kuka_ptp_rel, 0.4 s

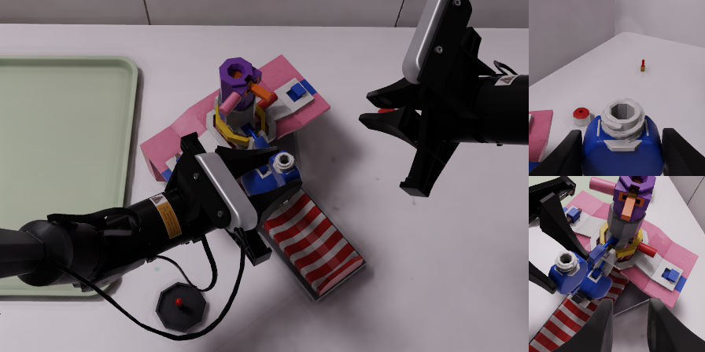R joints 14 82 -64 45 49 -83, 324 -106 279, 37 68 -64, 92 -35 17, 18. L joints -34 105 -34 29 -58 -12, 303 -8 179, 51 -83 -20, -85 -53 1, 42. Camera -28 -8 864, 43 2 -90, 2 -100 -1

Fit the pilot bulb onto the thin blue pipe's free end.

R: GRIP(18.5)
L: PTP_REL {A1 -0.14, A2 -0.07, A3 -0.07, A4 -0.13, A5 0.36, A6 0.02}
L: GRIP(31.3)
